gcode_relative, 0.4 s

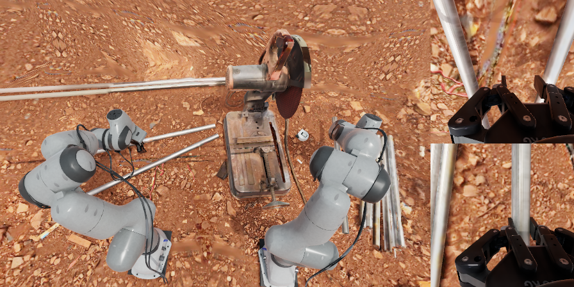R 434 -633 111, -30 2 -95, 8 100 -1, 28. L 486 446 67, 5 -11 -99, 91 42 0, 49. Camera -106 13 1249, 48 2 -87, 8 -100 2

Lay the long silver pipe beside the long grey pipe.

T1 G91 G1 X8.1 Y18.8 Z32.5 A-0.1 B-0.1 C-5.4 S0.0
T2 G91 G1 X32.2 Y14.4 Z-3.4 A3.1 B1.4 C-3.0 S59.6
